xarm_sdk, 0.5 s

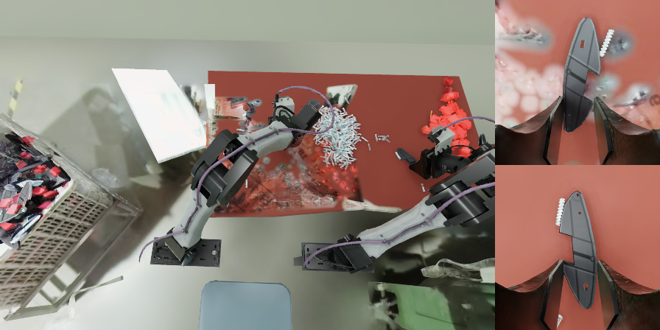R 312 -527 21, 58 38 -72, 53 -85 -2, 37. L 398 -56 23, 61 14 -78, 19 -98 -2, 33. Camera -40 32 854, 37 2 -93, 4 -100 -1
right.set_servo_cartesian([312.2, -527.5, 20.8, -178.4, -43.9, 30.8])
right.set_gripper_position(357)
left.set_servo_cartesian([397.6, -55.7, 23.1, -178.2, -38.6, 9.9])
left.set_gripper_position(324)

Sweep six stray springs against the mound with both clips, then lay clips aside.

right.set_servo_cartesian([288.7, -463.7, 29.8, -180.1, -41.7, 22.0])
right.set_gripper_position(0)
left.set_servo_cartesian([423.0, -116.7, 16.5, -179.5, -39.4, -5.6])
left.set_gripper_position(0)
